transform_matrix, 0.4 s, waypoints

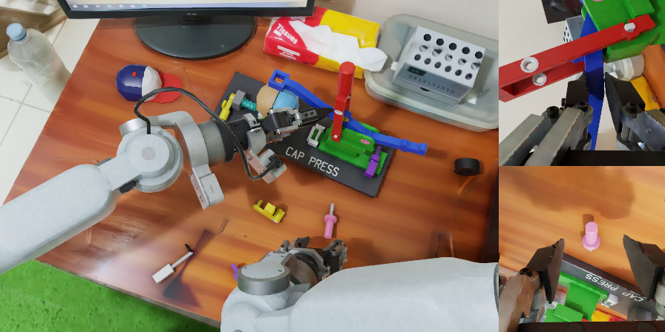R 394 -74 54, 51 -20 -83, -19 92 -34, 49. L 582 -11 136, 63 -75 -21, 2 29 -96, 16. Camera 240 4 842, 29 10 -95, 32 -95 0
right matrix: -0.837 -0.185 0.515 0.394 -0.329 0.922 -0.203 -0.074 -0.437 -0.339 -0.833 0.054; gripper: 0.049
left matrix: -0.775 0.025 0.631 0.582 -0.598 0.290 -0.747 -0.011 -0.201 -0.957 -0.210 0.136; gripper: 0.016

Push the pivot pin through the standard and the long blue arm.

right matrix: -0.835 -0.184 0.519 0.405 -0.338 0.915 -0.219 -0.077 -0.435 -0.358 -0.826 0.038; gripper: 0.032
left matrix: -0.775 0.026 0.631 0.582 -0.598 0.290 -0.747 -0.010 -0.202 -0.957 -0.209 0.136; gripper: 0.000
